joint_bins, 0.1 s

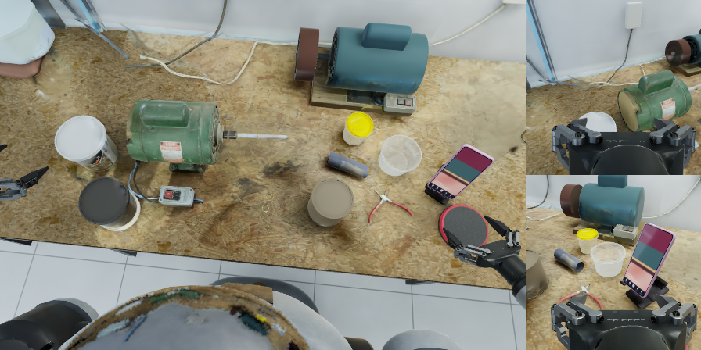R joints -108 65 86 113 15 -26 -66, 299 -465 146, 77 31 -56, 37 -93 -1, 102. L joints 141 -53 -114 -121 -53 34 52, 304 466 302, 78 -30 -55, -37 -93 -1, 102. Camera 78 -23 941, 34 3 -94, 10 -99 0

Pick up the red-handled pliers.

128 121 123 126 124 130 126 157 128 128 128 128 128 128 128 255
